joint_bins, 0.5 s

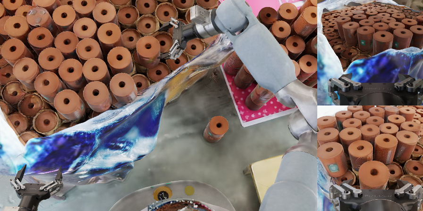R joints -6 53 -19 67 17 -22 -64, 613 -99 541, 18 70 -69, 97 -25 0, 99. L joints 109 -79 -72 -136 -15 33 41, 295 329 560, 78 -21 -59, -27 -96 -1, 104. Camera 116 13 1631, 25 -6 -97, -23 -97 0

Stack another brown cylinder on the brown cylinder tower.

127 140 124 118 125 131 135 247 128 128 128 128 128 128 128 255
